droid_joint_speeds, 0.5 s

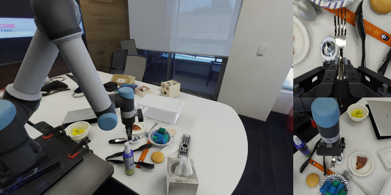R joints -223 -54 129 -165 -90 8, 420 -205 79, 0 0 -100, -78 -63 0, 9. Camera -66 -618 658, 76 46 -46, 51 -86 -1

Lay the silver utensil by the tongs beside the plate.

[0.01, 0.00, 0.00, 0.00, 0.00, -0.01, 1.00]
